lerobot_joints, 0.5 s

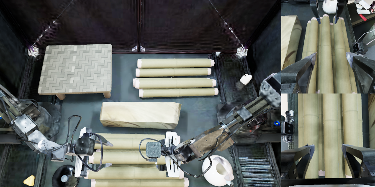R joints 30 3 20 -21 45 45, -174 -67 142, 2 45 -89, 100 -4 1, 54. L joints -44 -16 40 68 38 -90, -176 110 225, -2 -85 -53, -100 2 1, 55. Camera -303 17 959, 44 -2 -90, -1 -100 2
{"right_j1.pos": 29.8, "right_j2.pos": 2.8, "right_j3.pos": 20.0, "right_j4.pos": -21.0, "right_j5.pos": 44.9, "right_j6.pos": 44.6, "right_grip.pos": 83, "left_j1.pos": -44.1, "left_j2.pos": -16.2, "left_j3.pos": 40.2, "left_j4.pos": 68.1, "left_j5.pos": 38.5, "left_j6.pos": -90.4, "left_grip.pos": 85}

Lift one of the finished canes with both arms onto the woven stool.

{"right_j1.pos": 38.7, "right_j2.pos": 3.1, "right_j3.pos": 22.4, "right_j4.pos": -31.6, "right_j5.pos": 45.4, "right_j6.pos": 59.5, "right_grip.pos": 81, "left_j1.pos": -47.1, "left_j2.pos": -8.7, "left_j3.pos": 32.7, "left_j4.pos": 57.9, "left_j5.pos": 43.0, "left_j6.pos": -82.5, "left_grip.pos": 83}
